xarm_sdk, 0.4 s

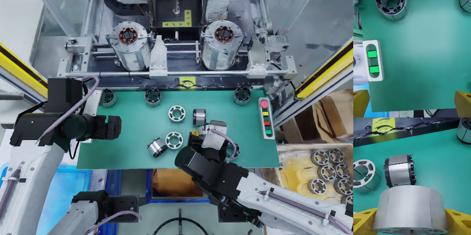R 217 -91 290, 79 -4 -61, -13 -99 -10, 59. L 236 229 359, 34 -2 -94, -8 -100 -1, 86. Camera 45 -3 944, 34 1 -94, -1 -100 -1
right.set_servo_cartesian([216.7, -91.3, 290.5, -170.5, -51.8, -15.3])
right.set_gripper_position(535)
left.set_servo_cartesian([236.0, 229.0, 358.7, -179.3, -19.9, -4.7])
left.set_gripper_position(773)

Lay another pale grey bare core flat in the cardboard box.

right.set_servo_cartesian([204.6, -142.2, 325.8, -165.4, -42.8, -22.9])
right.set_gripper_position(170)
left.set_servo_cartesian([246.0, 174.8, 349.4, -175.9, -13.7, -21.7])
left.set_gripper_position(782)
